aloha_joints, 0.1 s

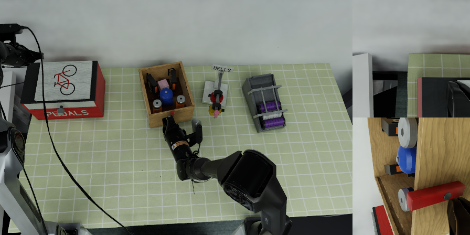R joints 50 115 -44 43 -47 73, 368 -24 69, 86 27 -43, -41 -12 -90, 0. L joints 14 126 -121 -10 57 17, 556 418 183, 53 2 -85, 2 -100 0, 0. Camera -1 -7 909, 41 -6 -91, -5 -100 4
[0.241, 2.198, -2.113, -0.170, 0.999, 0.288, 0.00, 0.877, 2.015, -0.771, 0.748, -0.821, 1.273, 0.00]

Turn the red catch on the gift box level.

[0.241, 2.198, -2.113, -0.170, 0.999, 0.288, 0.00, 0.825, 1.985, -0.727, 0.698, -0.812, 1.295, 0.00]
